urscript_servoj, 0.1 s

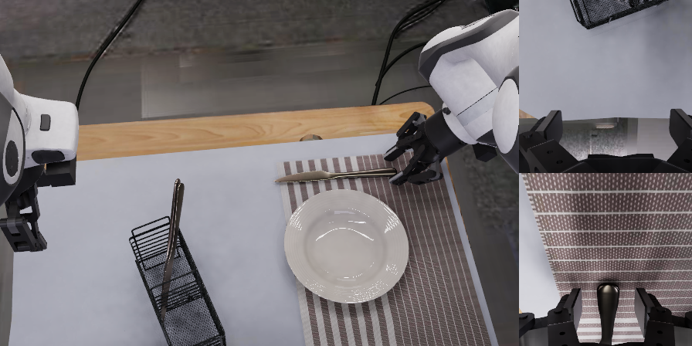R joints -7 30 -2 -124 52 135 -7, 520 -270 26, 0 56 -83, -100 0 0, 42. L joints 0 -40 0 -153 0 112 45, 332 283 315, -2 0 -100, -100 -1 2, 85. Camera -79 44 1067, 51 -5 -86, -10 -99 0
servoj([-0.1235, 0.5191, -0.0352, -2.1683, 0.9099, 2.3493, -0.1304]) # right
rq_move(128) # right
servoj([0.0042, -0.6938, 0.0001, -2.6648, -0.0007, 1.9541, 0.7823]) # left
rq_move(0) # left

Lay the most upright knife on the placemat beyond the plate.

servoj([-0.1221, 0.4858, -0.0429, -2.1785, 0.8889, 2.3301, -0.1092]) # right
